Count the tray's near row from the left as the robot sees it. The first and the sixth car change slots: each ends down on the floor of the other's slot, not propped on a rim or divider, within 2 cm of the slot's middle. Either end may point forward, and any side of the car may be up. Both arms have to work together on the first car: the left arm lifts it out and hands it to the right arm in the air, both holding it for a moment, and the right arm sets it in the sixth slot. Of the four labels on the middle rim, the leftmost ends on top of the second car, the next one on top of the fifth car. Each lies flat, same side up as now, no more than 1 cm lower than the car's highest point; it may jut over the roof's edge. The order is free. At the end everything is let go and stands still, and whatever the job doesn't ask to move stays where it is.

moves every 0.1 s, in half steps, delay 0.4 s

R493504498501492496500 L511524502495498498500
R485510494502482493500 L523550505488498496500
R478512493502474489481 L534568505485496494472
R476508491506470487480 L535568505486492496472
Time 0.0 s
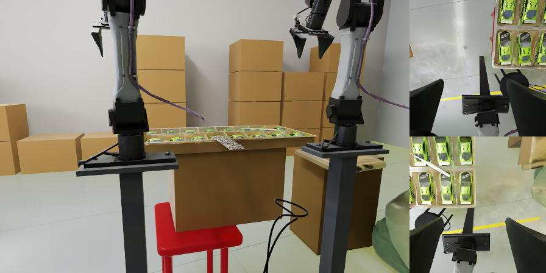C510 R605468504491587548598500519087 L430470466489589545597499524087

R475502489510468486489 L537566504486490496484
R487498492509478489500 L523536500494490500500
R487498494509478489500 L524538502494490500500
R485502494509474489500 L525548506493490498500
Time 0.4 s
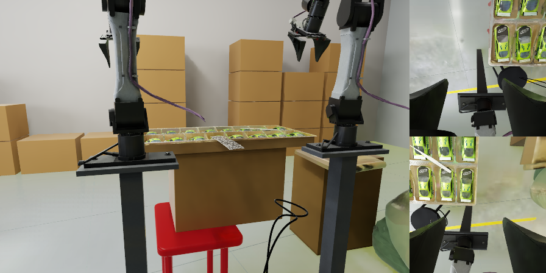C510 R602471503489589545596498527073 L434480467494593537597497523067

R478504491510470486500 L535564505488490496500
R485500493509476489500 L524546502491492499500
R485500493509476489500 L525550506489492498500
R485502494511474488500 L527560510487490498500
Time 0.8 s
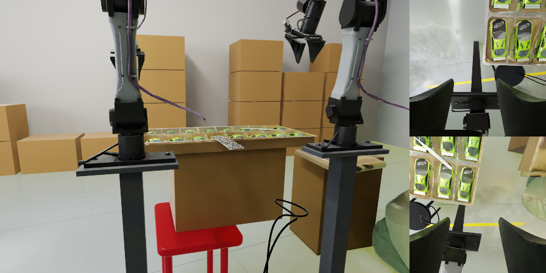C510 R599472502488589545592493539068 L439490467495596529597497526059

R480504492511470488500 L533576510482490498500
R487500494509476490500 L525558504487492498500
R485500494509476490500 L525556506489492498500
R483502493509474489500 L527560510489490498500
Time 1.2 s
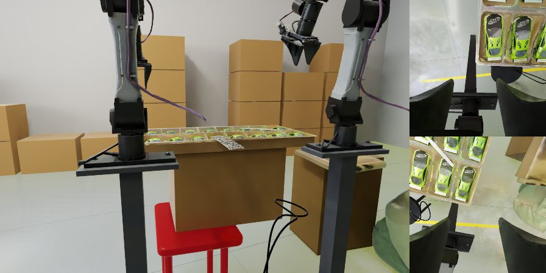C510 R596474500486589544585488551068 L444499468496597523596497528059

R478506491511470488500 L535574509482492498500
R485500494509478490500 L527558504485492499500
R485500493511474490500 L525556504487492498500
R481504494511470488500 L526562508489492498500
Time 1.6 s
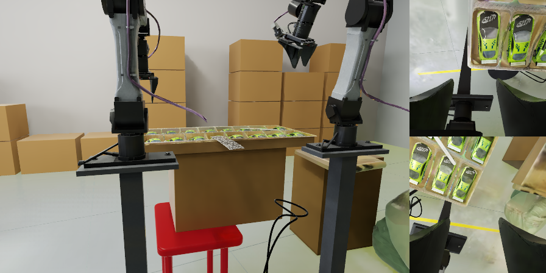C510 R593476499484589544577483561068 L449510469498599515595497530059

R480506490511468488500 L528570507487492498500
R475508489512464485500 L522570501489494499500
R471510489513460483500 L513564502496494499500
R468512488515454482500 L506554500
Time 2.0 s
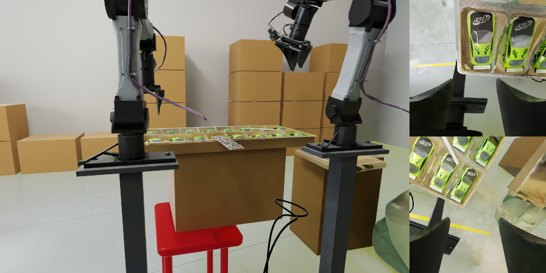C510 R589479498483589543567478571068 L454520470500600506594498533059

R468514488515452482500 L504546499
R482506491513466487500 L504528499
R483504493513470487500 L502514499
R482504496513472489500 L503506501
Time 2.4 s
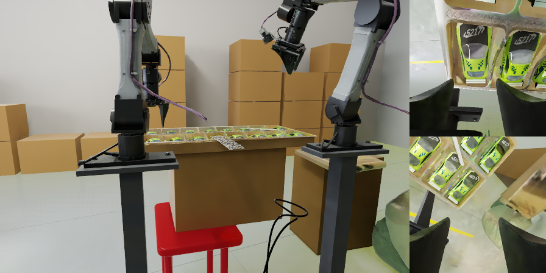C510 R583482495480588542547471583068 L457533470500600502594499535059

R481506494511470490500 L503504503
R489500498510478492500 L503504503
R490498497510482492500 L503504503
R489498498511482494500 L503504501
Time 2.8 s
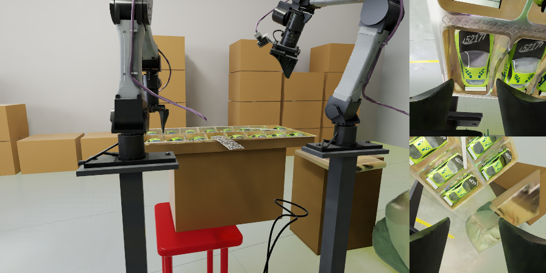C510 R580485494479588542531466589068 L457536470500600501594500535059

R486500496511480494500 L502504499
R486500496509480495500
R486500496509480495500
R491498499509484495500
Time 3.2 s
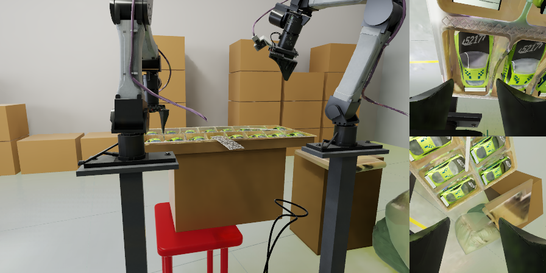C510 R577487492478588541519463591068 L457536470500600501593500536059

R496494499508490497500
R498492501506494500500
R499490503507496502500
R498492501507498502500
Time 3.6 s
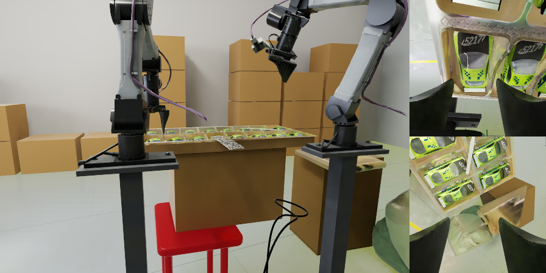C510 R575488491477588541509461591068 L457537470500600501593500536059

R498492501507498502500
R498494501
R499496503
hold
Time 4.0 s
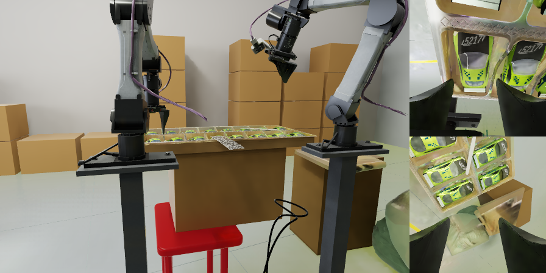C510 R575488491477588541507459591068 L457537470500600501593500536059

hold
hold
L498510501
L496520501500502500500
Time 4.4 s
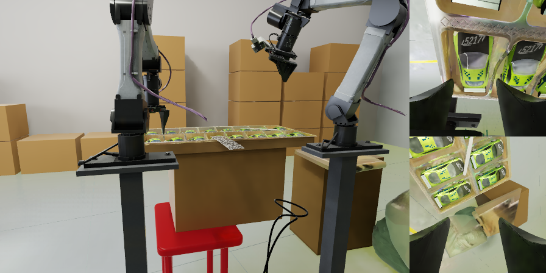C510 R575487492476587543506457590068 L457537470500600501593500536059

L495516498
L495516498
L496514499
L496516499
L495516498
L495516498
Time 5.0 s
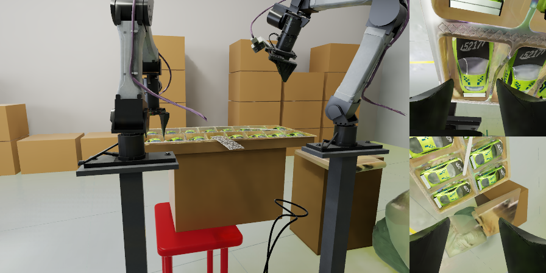C510 R575487492476587543506457590068 L457539470500600501593500536059

L495518498
L495514498
L496508499
L496502499
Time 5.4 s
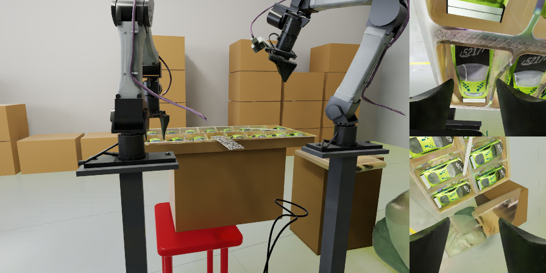C510 R575487492476587543506457590068 L457542470500600501593500536059

L496500499
L496498499
L496498499
hold
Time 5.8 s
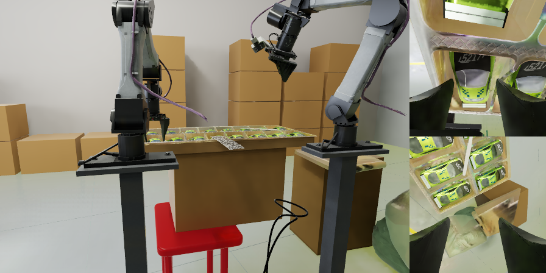C510 R575487492476587543506457590068 L457544470500600501593500536059

R487506492501492496500 L498498501500504500467
R476512485502486489500 L498498501500502500467
R460520476506476481500 L498498501500502500477
R451526474509472476500 L499498503502500499477
R449530473509468471500 L498498501500500500477
R449534475509468470500
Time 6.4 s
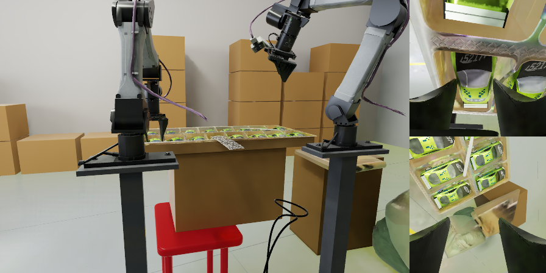C510 R573488491475587543503457590068 L457544470500600501594500535050

R449532475511468469500 L497474510507500502490
R447530476511468469500 L498450518513500502490
R447530476512466468500 L498428524517498500490
R446530478512466468500 L498406530519498500490
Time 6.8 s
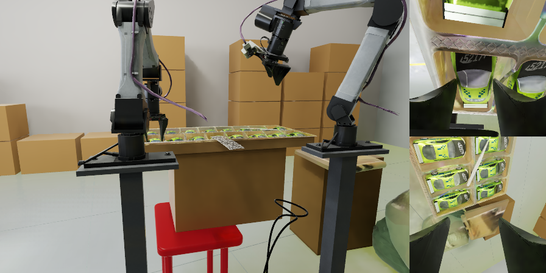C510 R564491485477588541481454587068 L457544470500600501594500534050

R445528476511464471500 L498392530519498500490
R444528477511464471500 L498388524515498501490
R463514490508476480500 L496418520515498501490
R463508491509478482500 L517426526519502500490
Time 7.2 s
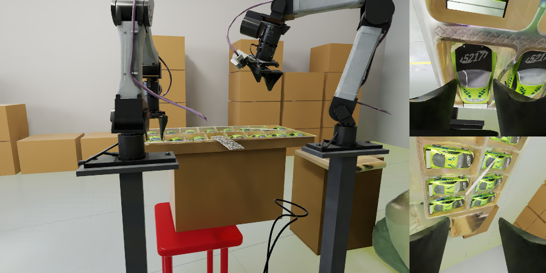C510 R554496479482589541456455578068 L457540470500600501594500534050

R457502491509476484500 L539424522519504500490
R454504488507474485500 L546420522519504500490
R458506489507476485500 L565432530525504500490
R458506489506476485500 L574448532527502499490
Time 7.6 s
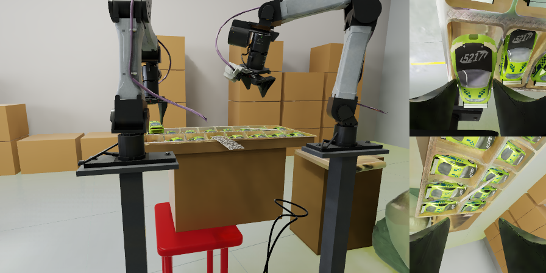C510 R546502474487591541437461567068 L457528471500600503594499534050

R455506486506476485500 L586460530525502500490
R463504491504480488500 L567462530523500500490
R463504491506480487500 L565468530522498501490
R461504490506478485500 L570476533522498503490
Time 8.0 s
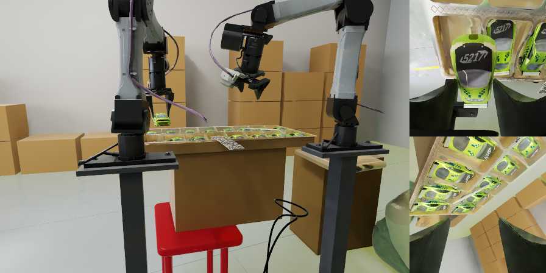C510 R540504471490591541425466557068 L464521473500600508596498528050

R457508485505476484500 L581484534520500504490
R467506490504480486500 L565488529516498503490
R467506490504480486500 L563490529516498503490
R463506490505478484500 L570488531518500504490
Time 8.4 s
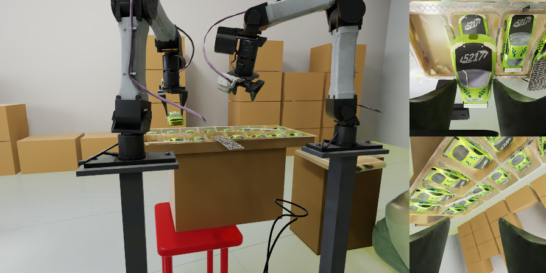C510 R534507467491591541416471546068 L478520475500599515598496522050

R456510483504474482500 L586484536523502505490
R467508490504480486500 L565482530520500504490
R467506490504480486500 L561484530520498504490
R463506490505476484500 L569482534521498506490
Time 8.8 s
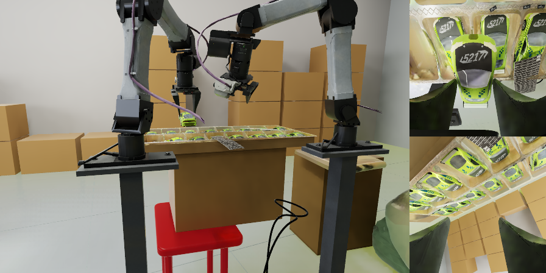C510 R530509465493591541411476538068 L488521476500598519598497518050

R457512485504474482500 L581482538523500505490
R469510489504480486500 L565484530520500502490
R465512495503476484500 L534482524515496501490
R457512498505472484500 L513480521513492500490
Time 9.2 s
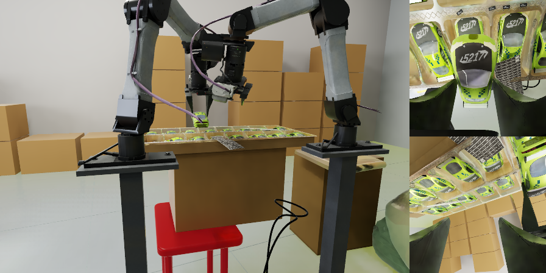C510 R525511462495591541405482527068 L499521478498597525599499512050

R457516498504472482500 L507480521513492500490
R463518504502474482500 L506482519510492499490
R470514510502478487500 L506482519510494499490
R474510515502480489500 L508482518509494497490
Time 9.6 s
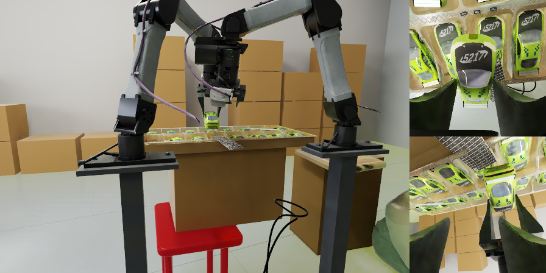C510 R519513460496591541402489515068 L508521479497595530600500508050

R476510517503484490500 L505484515508496497490
R476510517502486493500 L504490511506496498490
R477510519502488493500 L502494506
R477508520502490493500 L501496504
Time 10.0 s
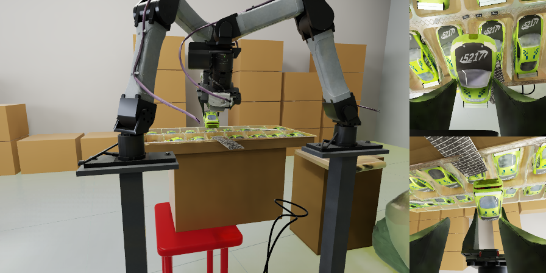C510 R515516460498591542400496503068 L508521481496595532599500510050

R479508520502492495500
R485506518503496497500
R489504517
R490504514
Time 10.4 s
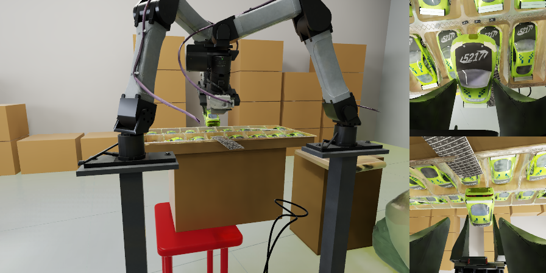C510 R512517460498591542400500494068 L508519482496594534599499513050

R493502515
R492502513
R492500513
R494502513
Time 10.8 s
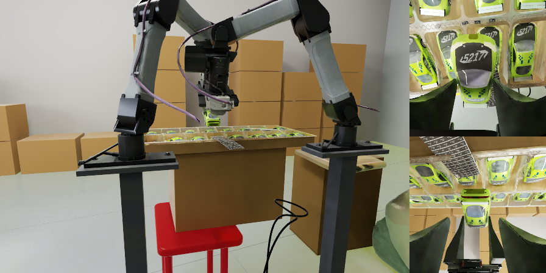C510 R511518461497591542400501492068 L508519482496594534599499513050

R498502507
hold
hold
hold
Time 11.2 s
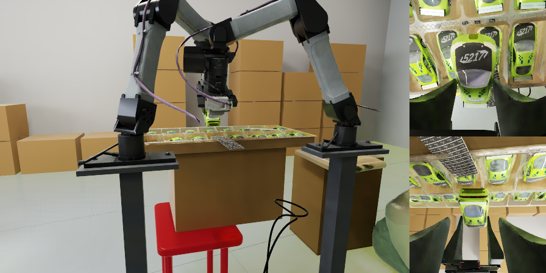C510 R510518462498591542400501492068 L508519482496594534599499513050

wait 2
R500506513500498500500
R502510525
R503518535
R509524533499496496500
R512522521498496494500
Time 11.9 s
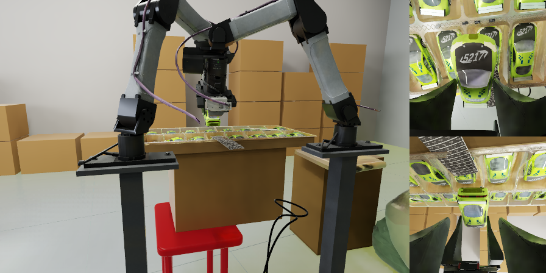C510 R510518463498590543400501492068 L508519482496594534599499513050

R513524514498496494500
R510526511
R512528511
R513522506
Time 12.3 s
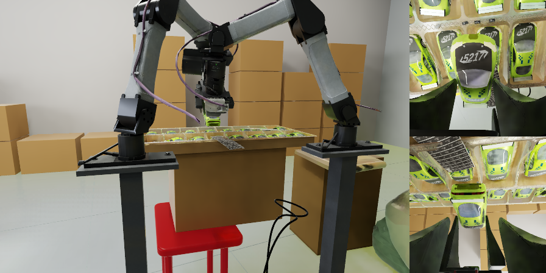C510 R508519468496590543400499492068 L508519482496594534599499513050

R512524504
R510528505
R511532507
R512532504498498494500
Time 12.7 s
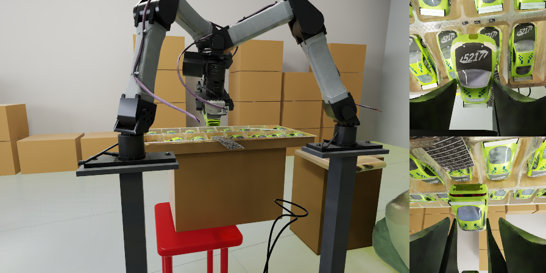C510 R508521471495590544400499491068 L508519482496594534599499513050

R513526500498498494500
R514520497498498494500
R512518498
R512518498
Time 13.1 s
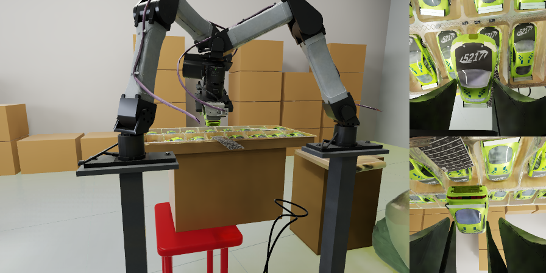C510 R508523472495590544400499491068 L508519482496594534599499513050

R512516498
R510512499
R506508498
R501504497
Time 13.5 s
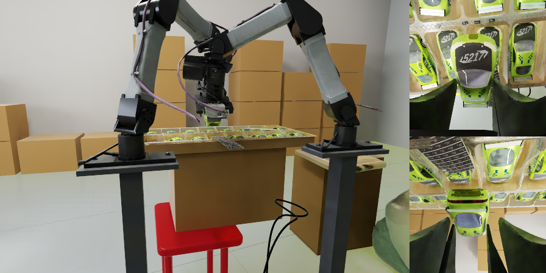C510 R508524473495590544400500490068 L508519482496594534599499513050

hold
hold
hold
R499500498498500501466
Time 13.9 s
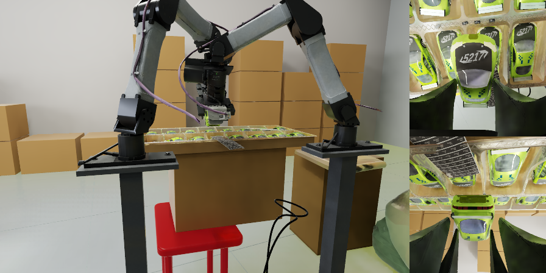C510 R510525473497590544401501490068 L508519482496594534599499513050

R499500498498500501466
R500500500498500501481
R500500500498500501484
R500500500498500501484
R500498500500500500484
